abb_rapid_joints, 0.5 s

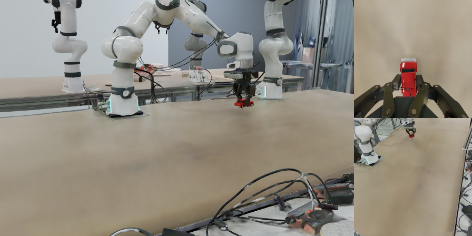R joints 113 45 -53 -109 49 131 119, 270 575 56, 1 6 -100, -99 -11 -2, 39. Camera 1484 -453 376, -86 45 -25, 46 89 0
MoveAbsJ [113.0,44.9,-53.2,-108.8,49.0,131.4,119.1], vmax, fine, tool0;
g_MoveTo 39.0;

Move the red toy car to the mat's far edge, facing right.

MoveAbsJ [99.4,36.4,-52.7,-115.6,41.9,131.2,70.3], vmax, fine, tool0;
g_MoveTo 0.0;
